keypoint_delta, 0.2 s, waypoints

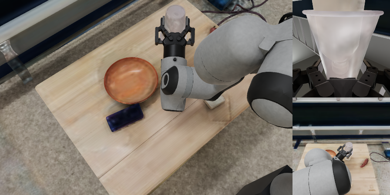R 92 687 672, 5 -26 96, -100 2 6, 73. Camera 890, -1 89 46, 100 2 0

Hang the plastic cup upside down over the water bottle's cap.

R499506501468502499547500498
